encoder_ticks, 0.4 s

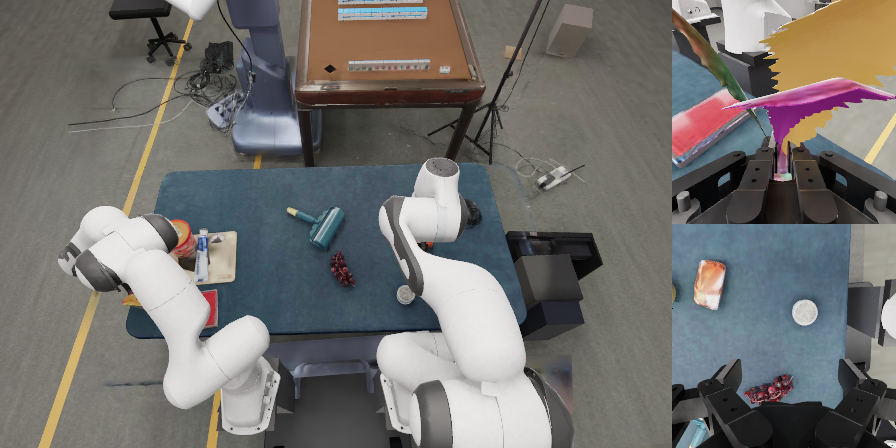R joints -1 -40 0 -154 1 112 45, 322 -254 306, -4 2 -100, -100 3 4, 85. L joints 38 50 16 -95 -1 80 148, 221 582 53, -65 -63 -43, -69 73 -2, 8. Camera -154 -42 1238, 50 1 -86, -1 -100 -2
2036,1595,2047,297,2060,3319,2559,85,2479,2614,2228,964,2033,2955,3735,8

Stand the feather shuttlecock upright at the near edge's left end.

2036,1595,2047,297,2060,3319,2559,85,2478,2619,2227,968,2038,2959,3731,9
